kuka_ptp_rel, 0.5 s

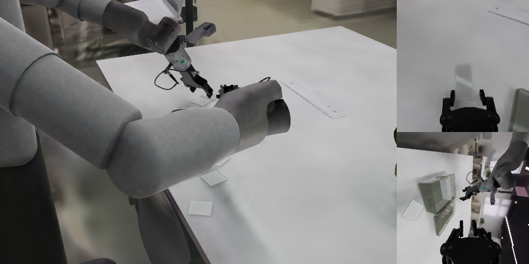R joints 57 40 -75 -71 -43 -49 -8, 482 -27 162, 13 94 -33, 1 33 94, 21. L joints -64 43 85 -84 -123 7 65, 558 277 48, 52 25 -82, 44 -90 1, 60. Camera 82 -830 613, 34 79 -51, 92 -39 0

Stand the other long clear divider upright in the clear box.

R: PTP_REL {A1 -0.40, A2 0.32, A3 0.29, A4 -0.59, A5 -4.04, A6 -0.01, A7 -3.78}
R: GRIP(21.5)
L: PTP_REL {A1 0.45, A2 -1.73, A3 0.29, A4 4.39, A5 -0.08, A6 -0.14, A7 -1.61}
L: GRIP(60.6)
